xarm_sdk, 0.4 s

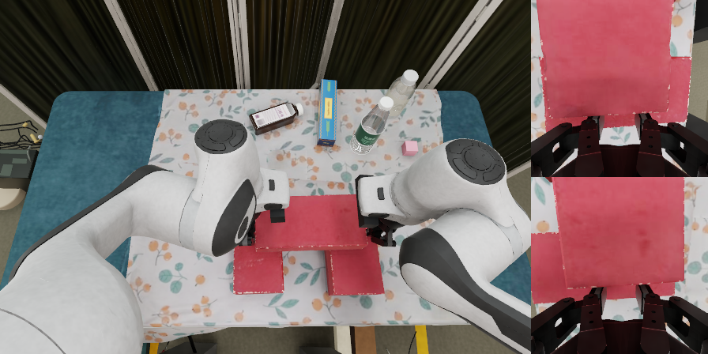R 405 -237 170, 1 9 -100, 100 2 1, 34. L 382 24 165, -14 -9 -99, -99 -6 14, 36. Camera 222 -9 852, 38 0 -93, 4 -100 1
right.set_servo_cartesian([404.7, -236.9, 170.0, 179.3, -5.3, 90.9])
right.set_gripper_position(342)
left.set_servo_cartesian([382.4, 23.9, 164.7, 171.6, -4.6, -86.1])
left.set_gripper_position(356)

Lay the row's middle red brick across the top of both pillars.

right.set_servo_cartesian([379.4, -218.2, 167.1, 180.4, -8.2, 92.8])
right.set_gripper_position(341)
left.set_servo_cartesian([367.1, 4.0, 168.1, 173.4, -7.2, -86.3])
left.set_gripper_position(358)
